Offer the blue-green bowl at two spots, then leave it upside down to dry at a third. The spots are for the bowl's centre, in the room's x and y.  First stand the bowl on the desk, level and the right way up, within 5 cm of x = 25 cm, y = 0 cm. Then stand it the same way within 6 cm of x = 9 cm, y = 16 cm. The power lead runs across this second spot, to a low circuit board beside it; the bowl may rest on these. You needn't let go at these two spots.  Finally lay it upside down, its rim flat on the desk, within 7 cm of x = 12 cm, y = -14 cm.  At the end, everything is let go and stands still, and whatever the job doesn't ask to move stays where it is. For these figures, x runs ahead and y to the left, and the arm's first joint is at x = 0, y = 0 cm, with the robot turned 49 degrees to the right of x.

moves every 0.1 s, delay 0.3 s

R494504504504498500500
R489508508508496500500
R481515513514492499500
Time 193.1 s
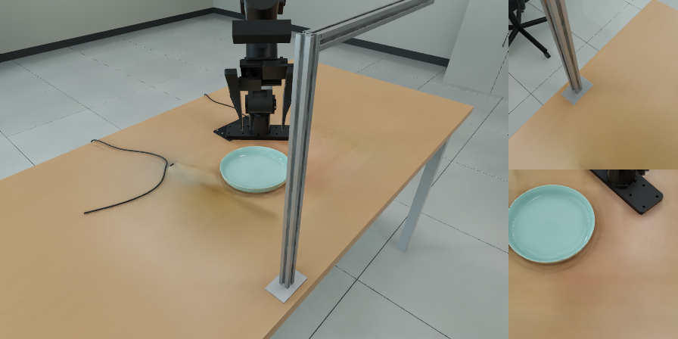C536 R504581390501570428400502501073

R477523515518489499500
R476531518521486497484
R478533519522484496484
R479532519520483495479
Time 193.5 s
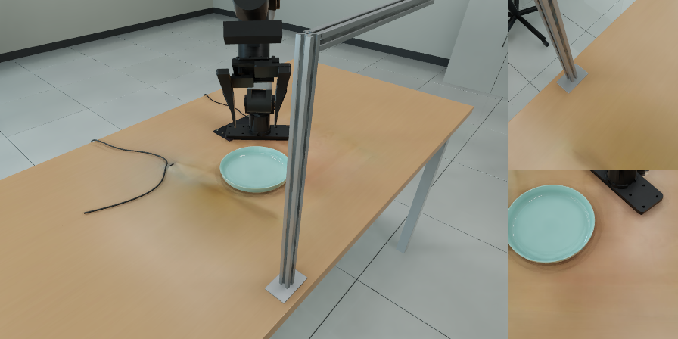C536 R499583394502576435400502499073

R480532519519482495489
R487523512513486496493
R488525512512486495496
R486528516514486494491
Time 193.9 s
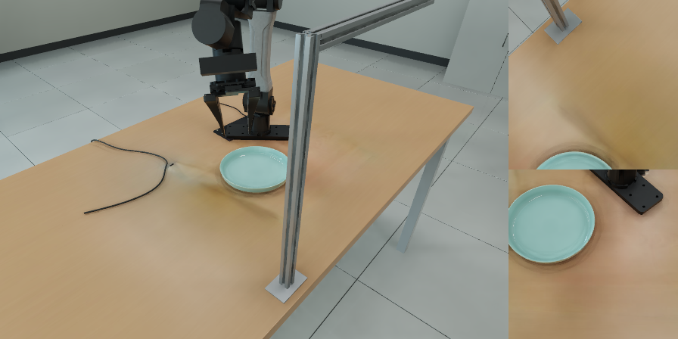C536 R491592402511590457401508490042

R488525515513489495500
R487529516514489494500
R487531519515488493500
R488528517513490494500
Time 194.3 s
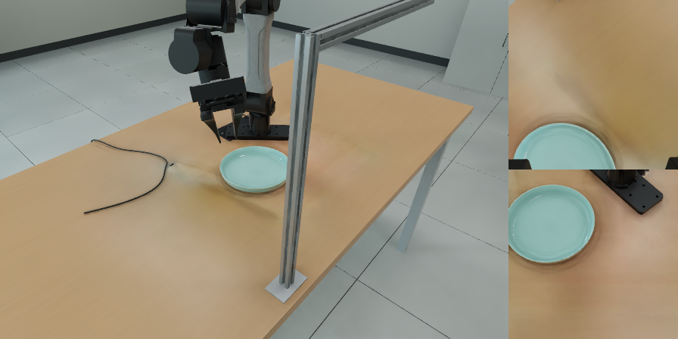C536 R486599408519594473403514481033

R489529517513490493500
R491528519513490493500
R491530520513491493500
R493525516510493495500
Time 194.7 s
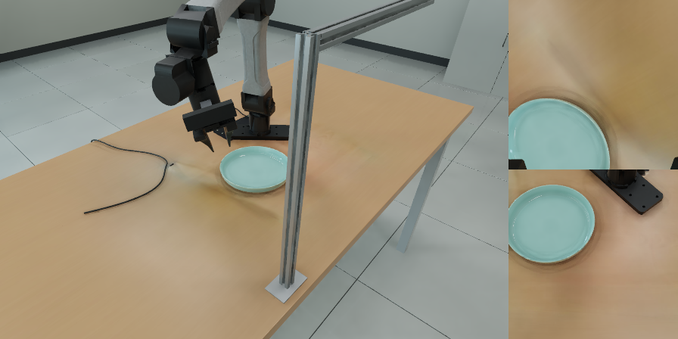C536 R482607413526596488406522475034

R496522517510494495500
R498521518511494495500
R498522519512495495500
R498520518511496496500
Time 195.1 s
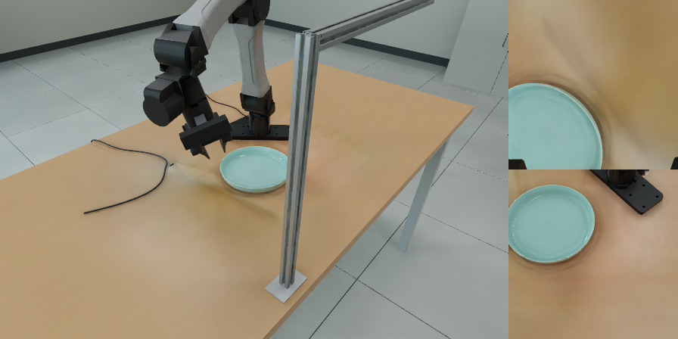C536 R479612415531595497409529470034

R498519518510497496500
R498518519510497496500
R499518520510497496500
R500518520511497496500
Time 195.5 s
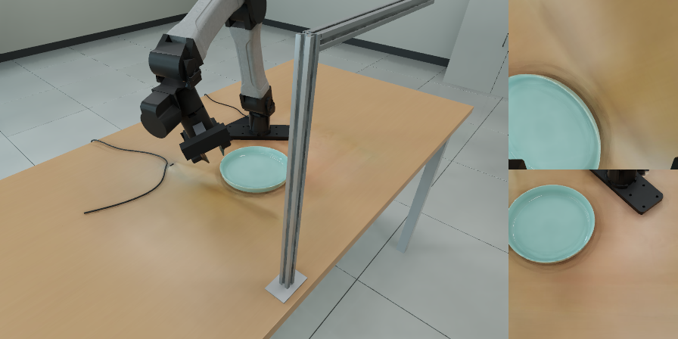C536 R478616417533594503411533468034

R501516519510497496500
R501514517509498497500
R501512516508498497500
R502511516508499497500
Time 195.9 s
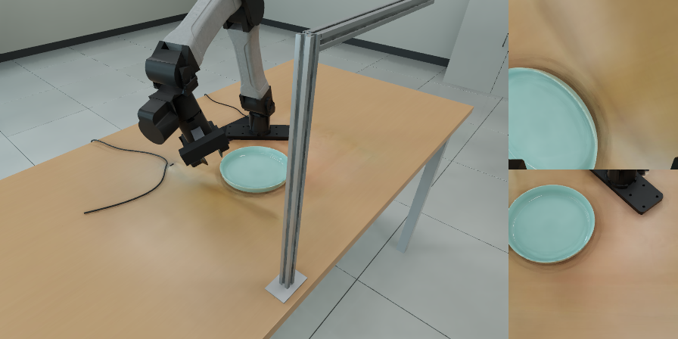C536 R477618418535594507412535467034

R502511515508499497500
R503511515508499497500
R502509512506500498500
R501505507503500499500
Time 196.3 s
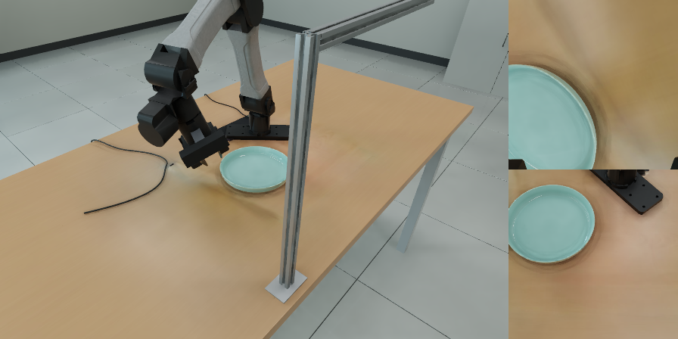C536 R477619419535593508413536466034

R500501503
hold
hold
hold
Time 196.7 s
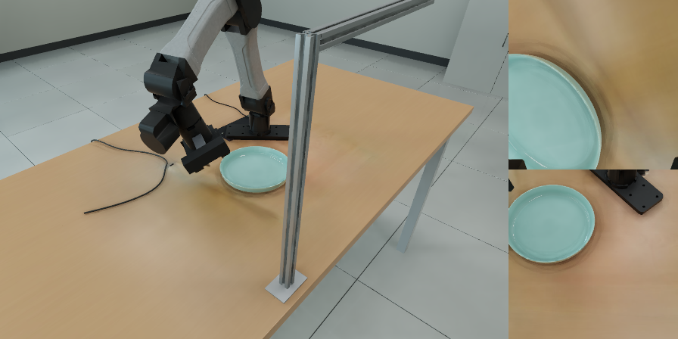C536 R477621422537592514414539468034

R502503500
R503506499
R503507498
R503508496
R504508495
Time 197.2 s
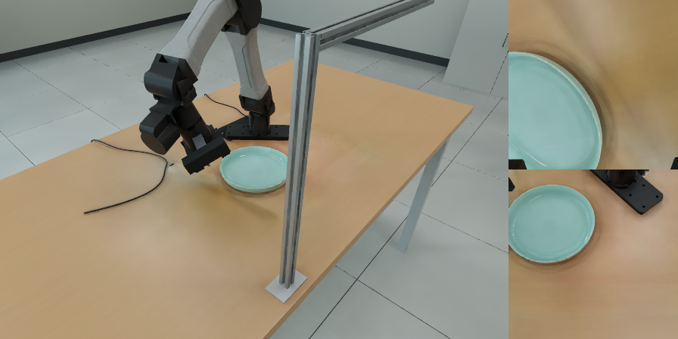C536 R477621423537592515414540468034

R504507495
R505507496
R506508496
R506507497
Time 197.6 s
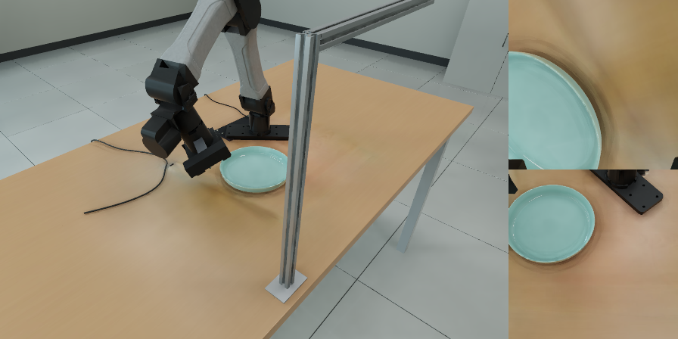C536 R477624423538591515414540468034

R506507497
R506508497
R506507496
R507507497
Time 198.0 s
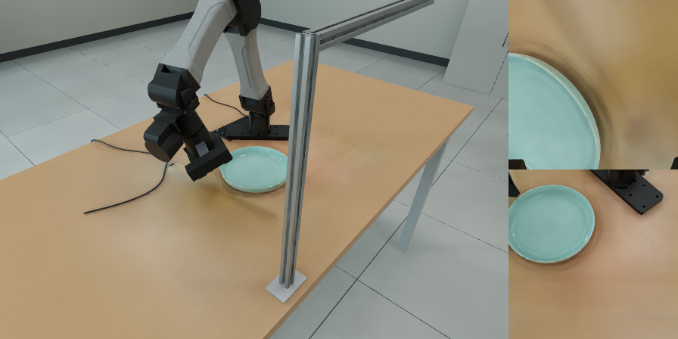C536 R478626424537592515414540468034

R507508496
R507507496
R507507497
R507507497
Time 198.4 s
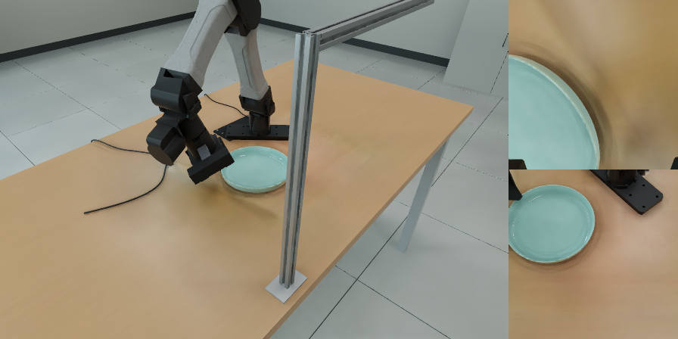C536 R479628424537592515414540468034

R507507496
R507507496
R508508496
R508507496
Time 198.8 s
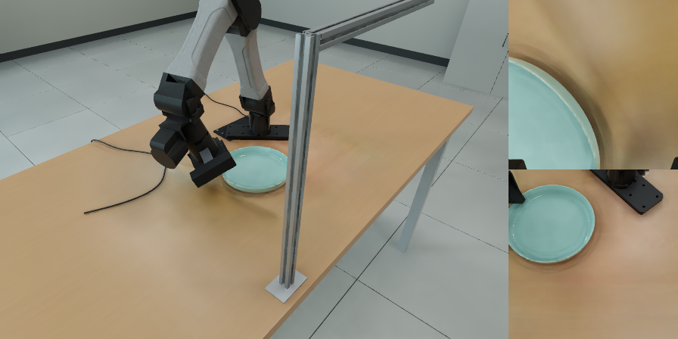C536 R480631425537592515414540468034

R508507496
R508508496
R500500500500500500500
R500500500
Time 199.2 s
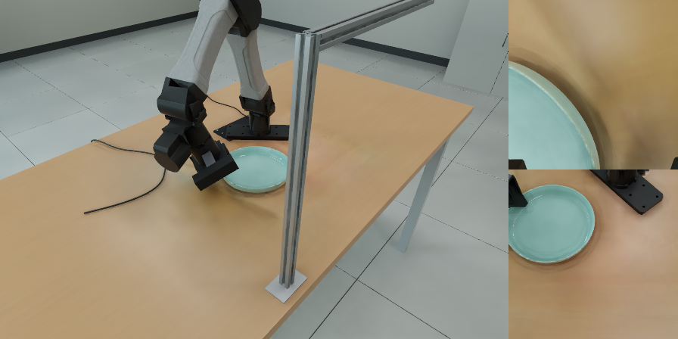C536 R480633425537592515414540468034

R500500499
R501499497
R501498497
R501498497
R502498497499500501488
R504498498499500501488
R504498498499500500475
R503498498499500501480
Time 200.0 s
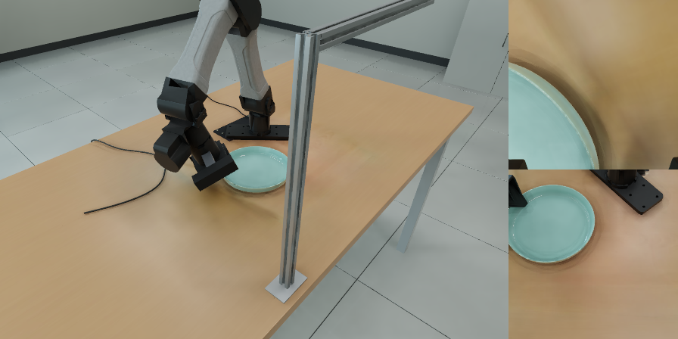C536 R480633425536592515414539468029

R502498496499500501491
R502498496
R501498496
R501498496
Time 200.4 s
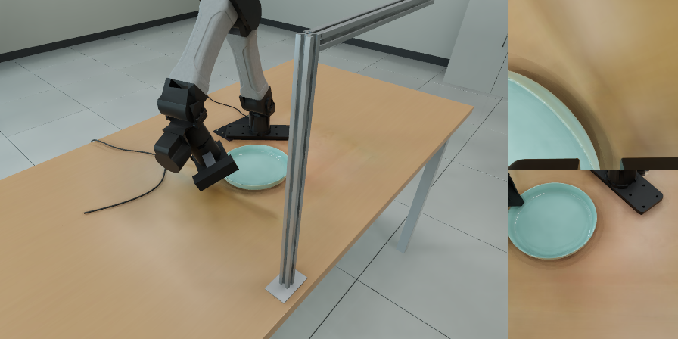C536 R481633426537592516414540469002

R501491496
R501484496
R500471495
R497461491495501502497
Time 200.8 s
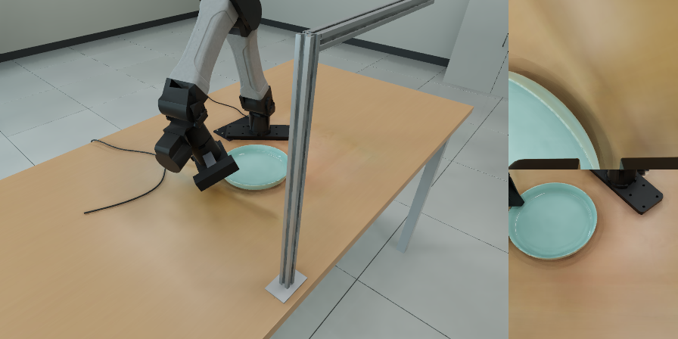C536 R481633426536592517414540469002

R495468486493501503497
R495480487493501503497
R497490491495501502497
R498491493496501501497
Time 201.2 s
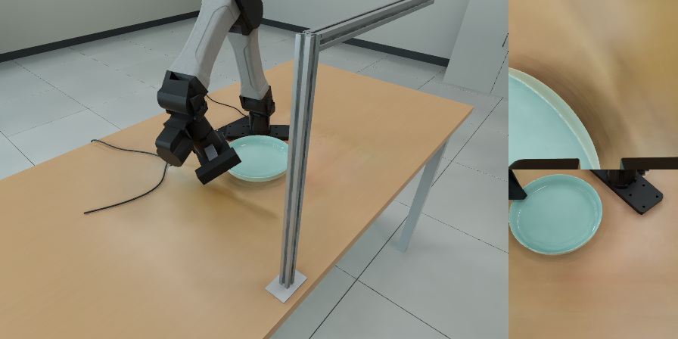C536 R482626427538590520415542470002

R498491493496501501497
R498491493496501501497
R498492493496501501497
R499494495497501501497
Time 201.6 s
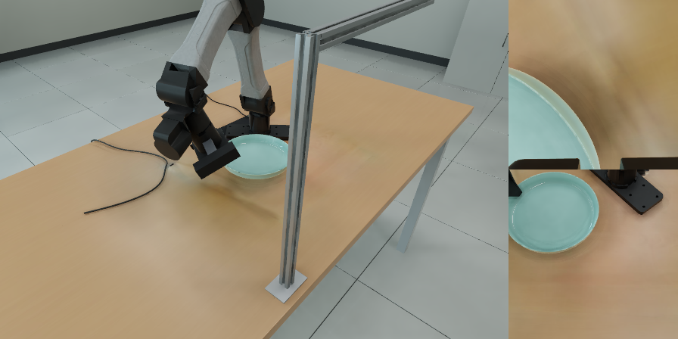C536 R481624426537591518414541469002

R500497497
hold
hold
hold
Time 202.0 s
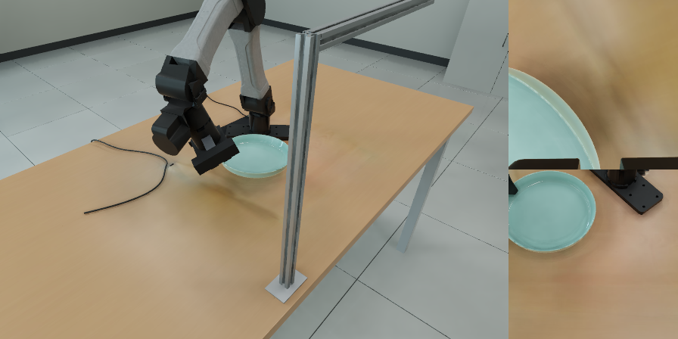C536 R481623425536592515414539468002

R510498495500496499497
R520497491500492500497
R532497486499487500497
R538498486499485500497
R534498488499487500497
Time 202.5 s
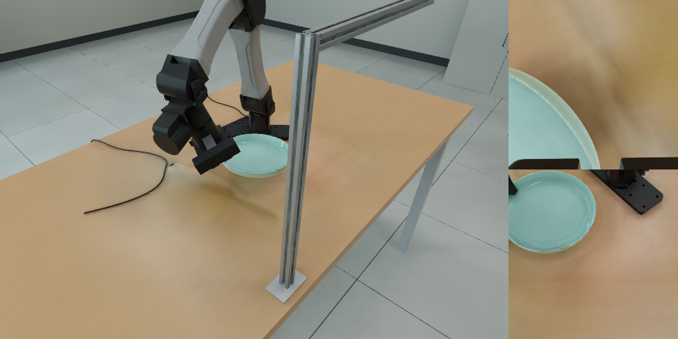C536 R482622424535592516414539466002

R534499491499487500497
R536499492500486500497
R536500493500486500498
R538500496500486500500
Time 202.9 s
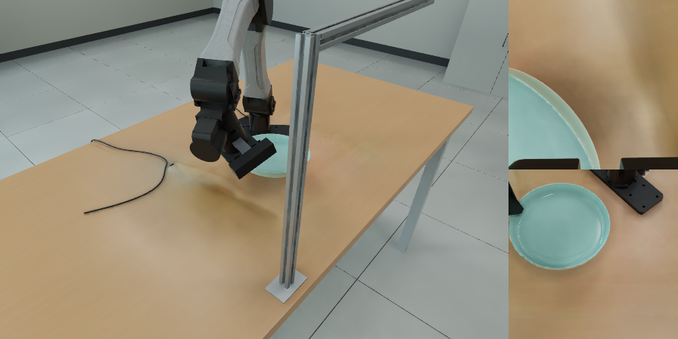C536 R494621420532592522421539452002

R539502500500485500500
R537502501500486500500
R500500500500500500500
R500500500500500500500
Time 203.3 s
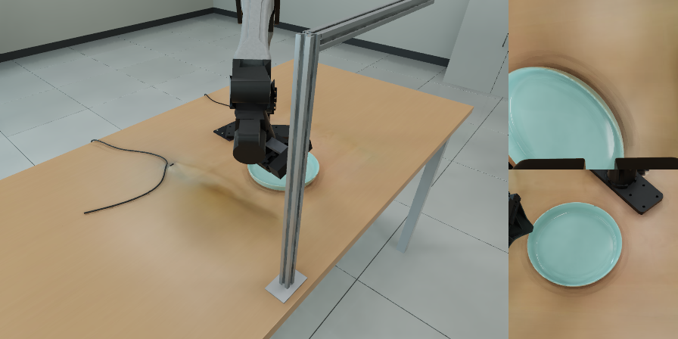C536 R507620418528592526431538438000

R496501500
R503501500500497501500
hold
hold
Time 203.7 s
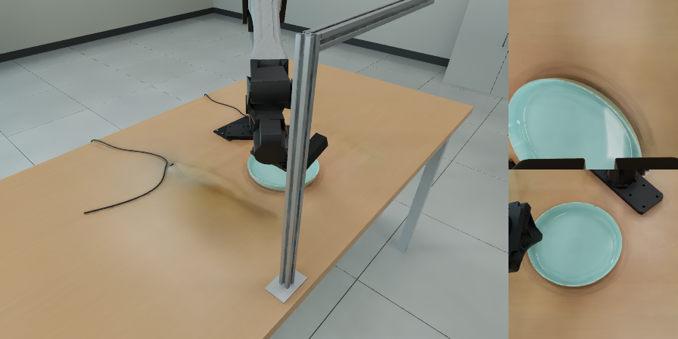C536 R512620419527592528435539435000

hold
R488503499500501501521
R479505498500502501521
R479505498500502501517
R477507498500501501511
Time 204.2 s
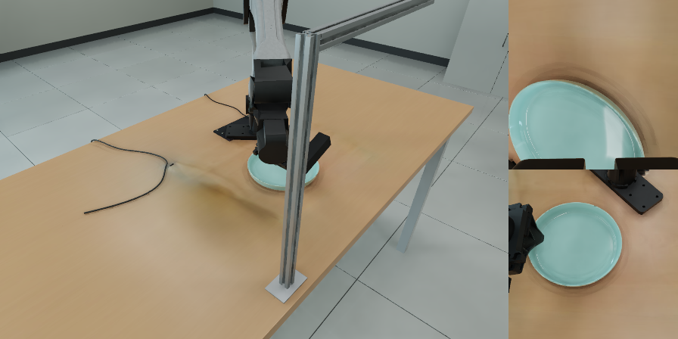C536 R512620419527592529436539434002

R479509499500500501511
R479510500501500501506
R481511501
R483511501
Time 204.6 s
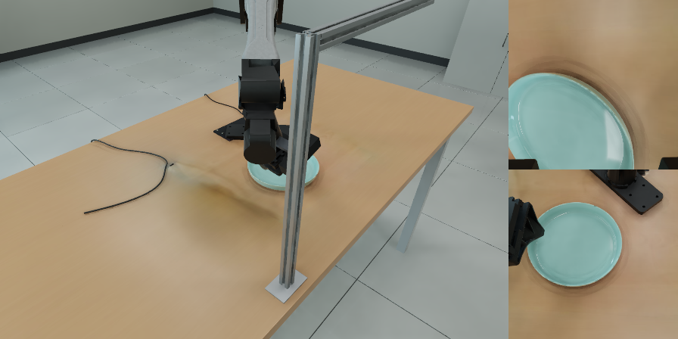C536 R508620418529592527433539437031

R484512502502498502500
R484513502502499502500
R484513502503499502500
R485513503503499502500
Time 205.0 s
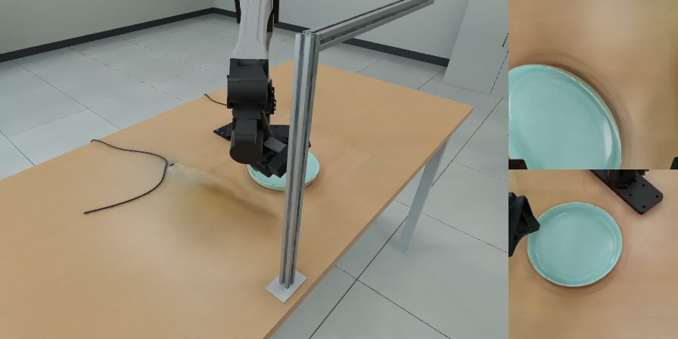C536 R504620418530592525432539438034

R488513504504499502500
R490512504504498501500
R492512503504498501500
R493512503503498501500
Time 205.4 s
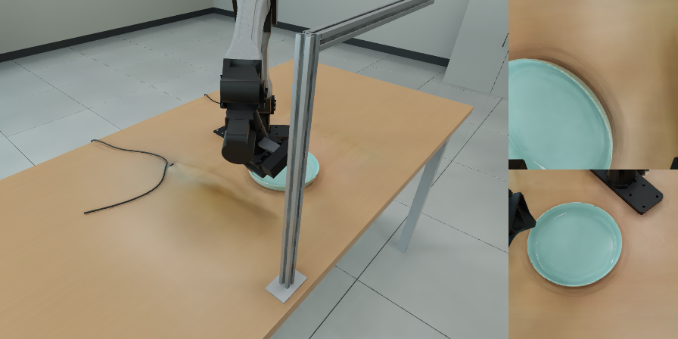C536 R501621417530592524431538438034

R493511502503498501500
R493511503503498501500
R494509503503499501500
R496506503
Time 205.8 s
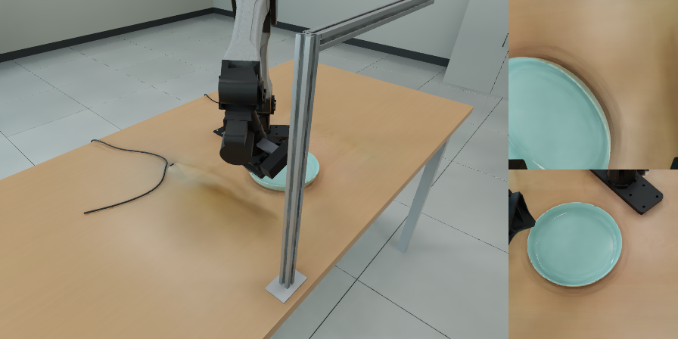C536 R501621418530592525431538438034

R498503503
R500502503
R500502503
R501502503
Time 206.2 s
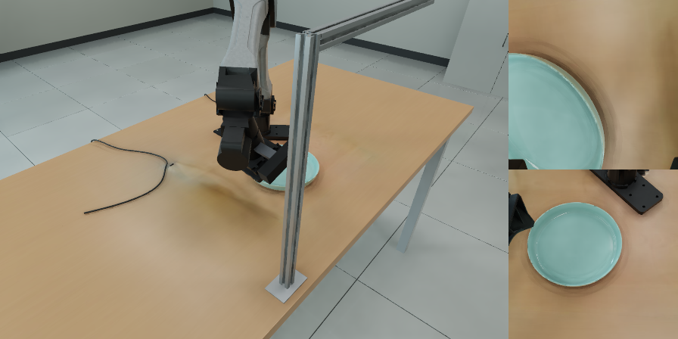C536 R499623417529592526432539438034

R501501502
hold
hold
hold
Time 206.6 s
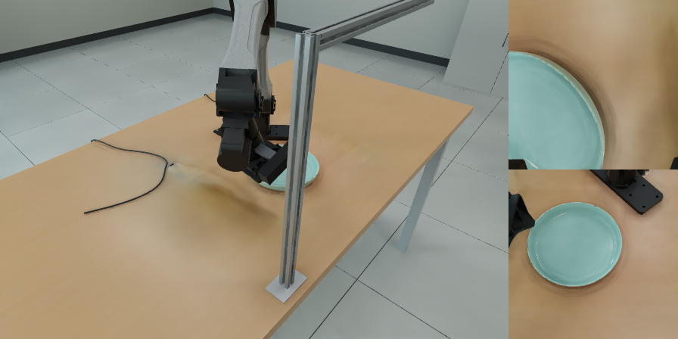C536 R499624418529592527432539438034

R501502499
R502505498
R503506498
R504507499501501500500
R505507499
R505505500
R505505501
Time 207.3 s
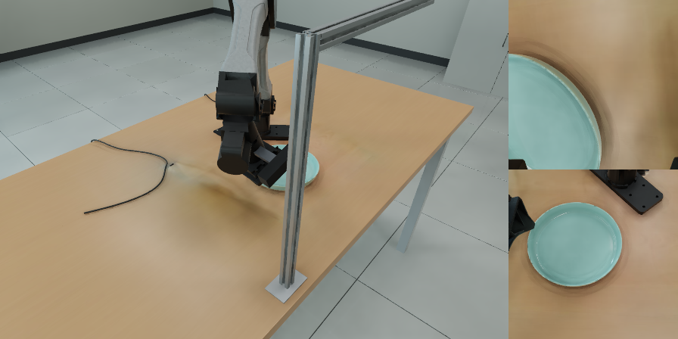C536 R499625417529592527432539438034

R506506501500502500500
R506506501
R507505502
R508506502
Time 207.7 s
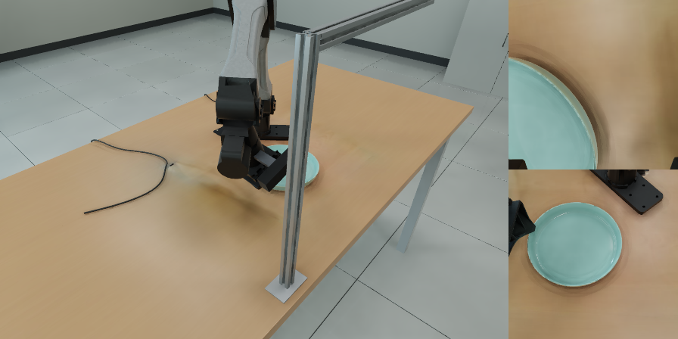C536 R499628417529592527431539439034

R508505502
R508505503
R507506502
R507505502
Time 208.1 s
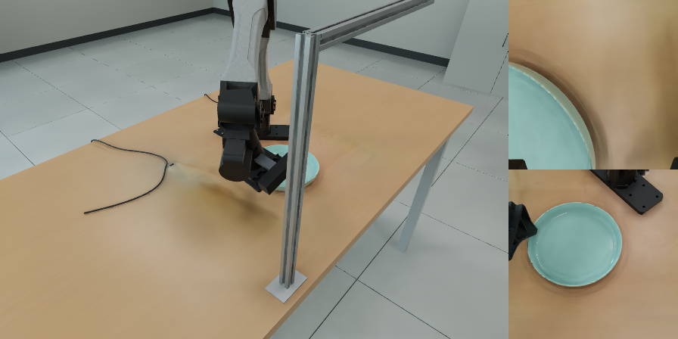C536 R500630418528592526431539439034

R508505502
R508506502
R508505502
R508506503
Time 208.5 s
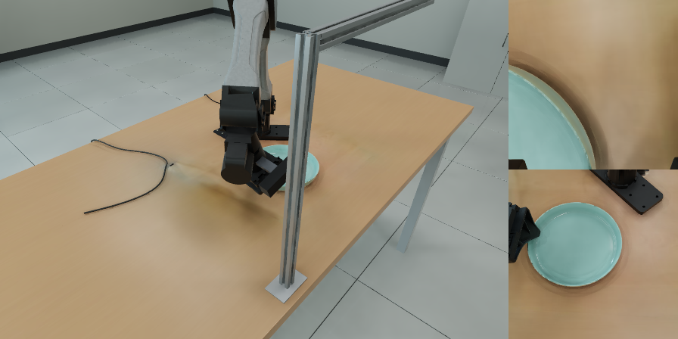C536 R500632418528592526431539439034

R500500500500500500500
hold
R501499500
R502498499
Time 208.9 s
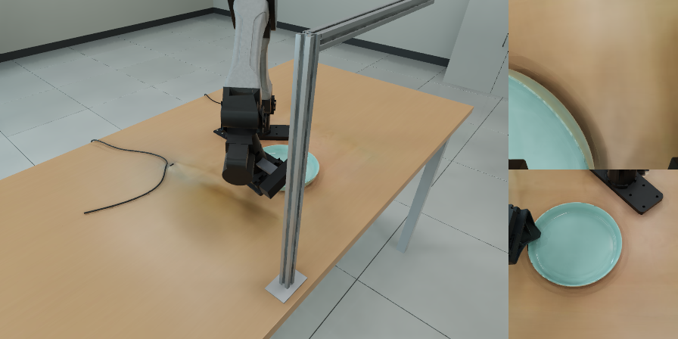C536 R500633418528593526430538439034

R502497499
R502497498
R502496497
R502496497
R503496499499499500488
R504496500499499500488
R504496500499499500476
R503496500499500500480
R503496499499500500491
R503496499
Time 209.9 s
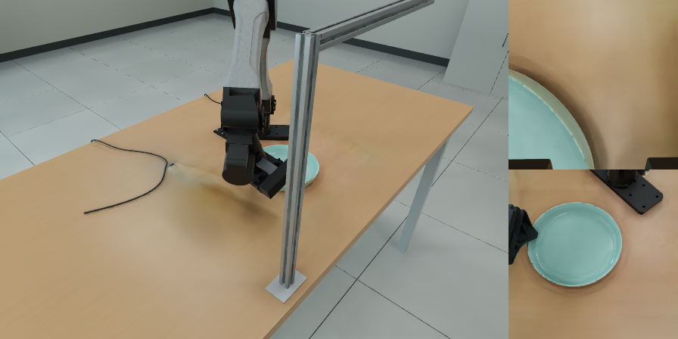C536 R500633418528593526430538440014

R502496499
R502496499
R502489499
R502483499
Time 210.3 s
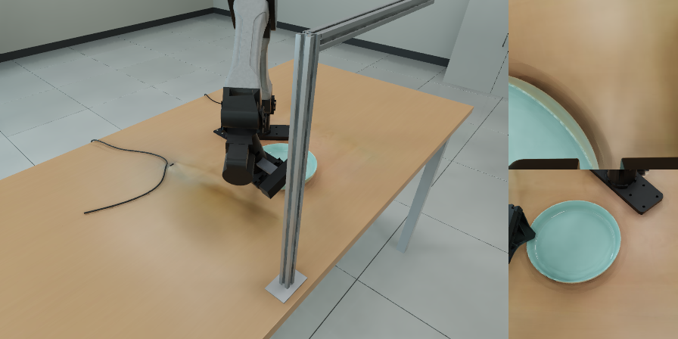C536 R501633419528592526430538440002

R501472498
R500462493497500500497
R499469488494501500497
R499481485493501501497
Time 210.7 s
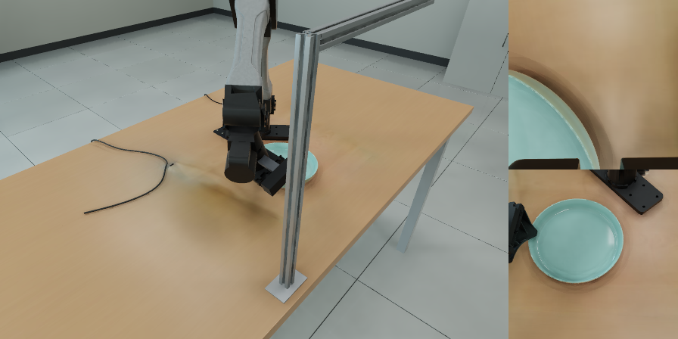C536 R501631421528592529430540440002

R500491490496501500497
R500493493
R500493493
R500493493
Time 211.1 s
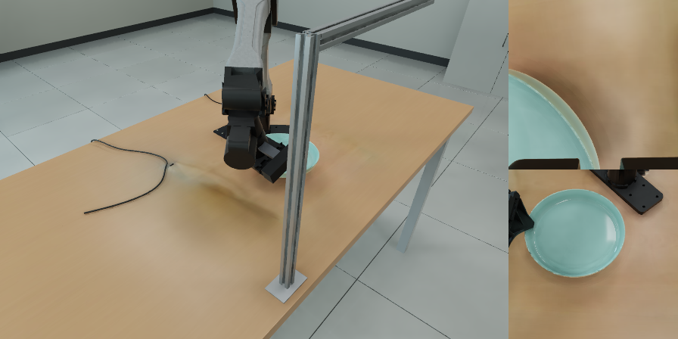C536 R501624420528592528430539440002

R500495493
R500496496
R501498498
hold
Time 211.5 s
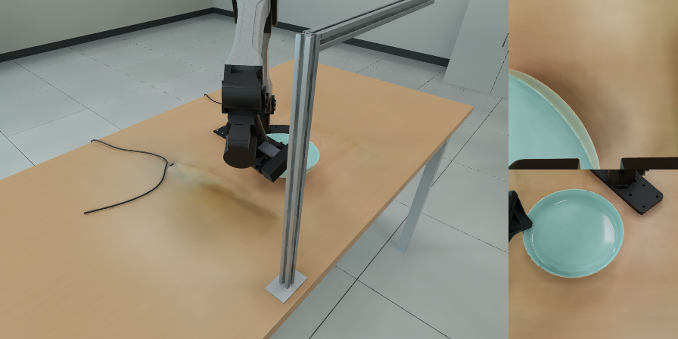C536 R501623419527592527430538439002

hold
R512497499499496500497
R524496498499491500497
R536496500499486500497
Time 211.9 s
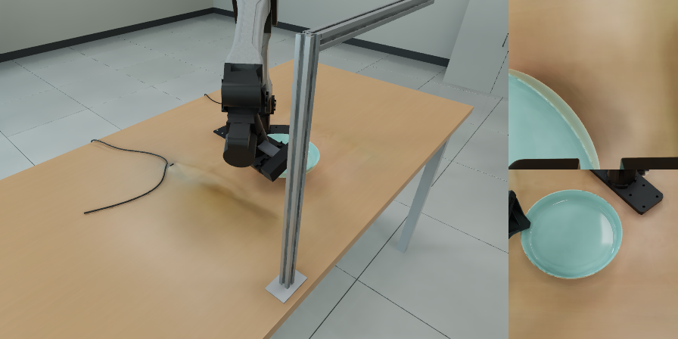C536 R501622418527593526430538439002

R541497502499485500497
R539498504500486499497
R539499506500486499497
R540499508500486499497
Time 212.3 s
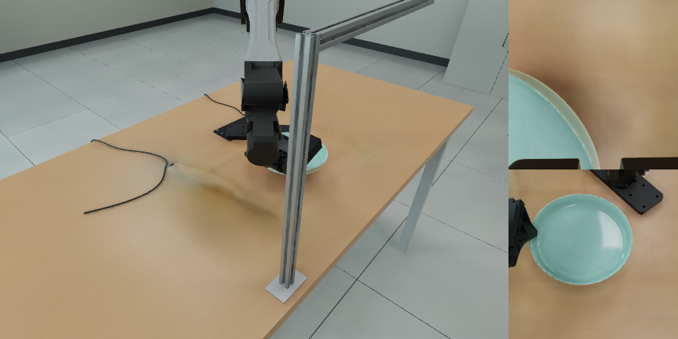C536 R509621418524593528437537431002

R542500511500486499497
R542500514500486499497
R541500516500486499497
R541500517500486499497
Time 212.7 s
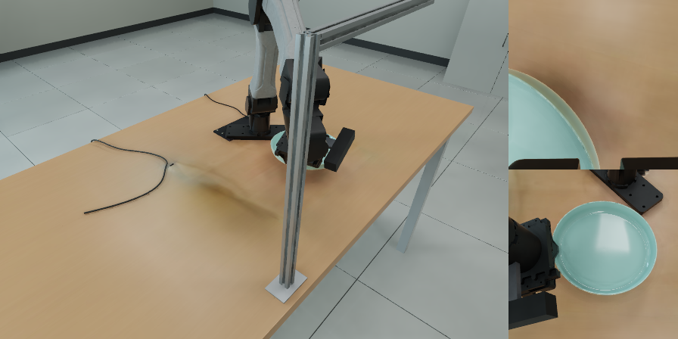C536 R522621421517593532451536421002

R540501519500486498497
R539501522500486498497
R537502524500486498497
R525502516500491498497
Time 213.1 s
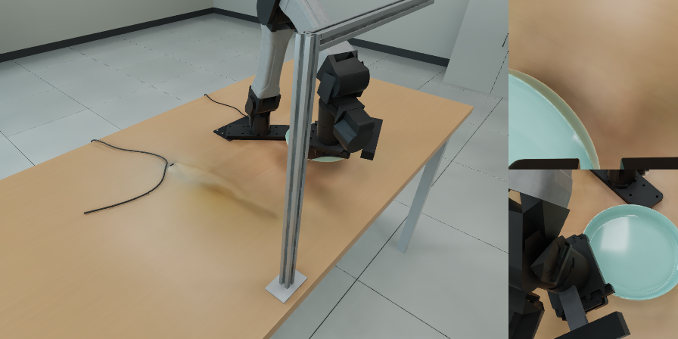C536 R535620427510593535467536413002

R524502518500491498497
R525502523500489499497
R530502529500486499497
R522502522500491499497
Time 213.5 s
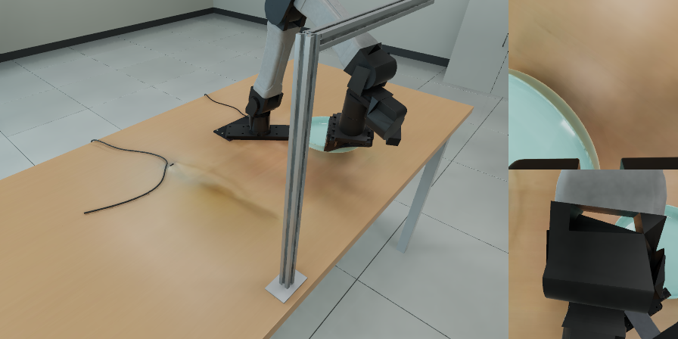C536 R545620434505593536481536409002

R520502523500491499497
R520502527500490499497
R524502534501486499497
R517502525501490499497
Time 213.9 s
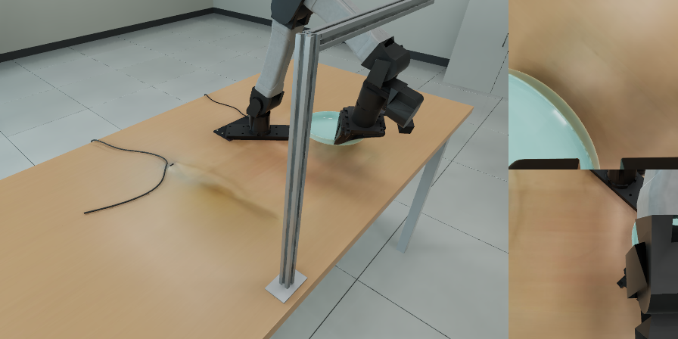C536 R553620443499593536495536407002

R515502526501491499497
R515502530501490499497
R518502538501486499497
R514502529501490499497
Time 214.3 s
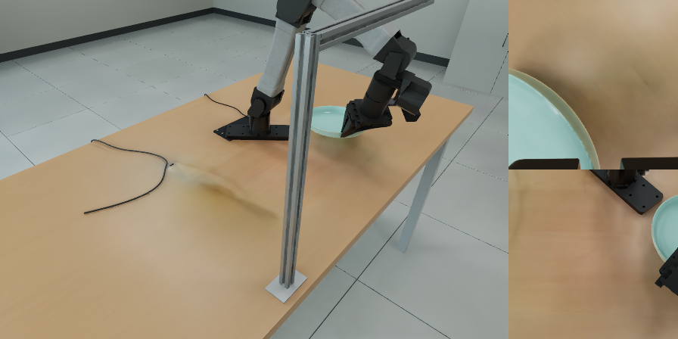C536 R559620452494593536508536407002

R511502530501491498497
R510503533501490498497
R509502541501487499497
R505502533501490500497
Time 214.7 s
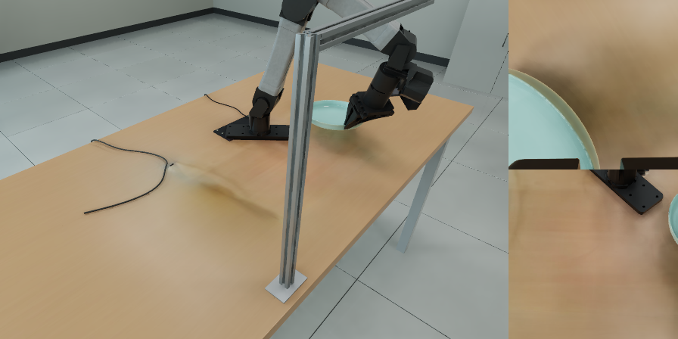C536 R563620462489593534521536409002

R502502532501491500497
R501503535501490500497
R500503542501487500497
R499503533501490500497
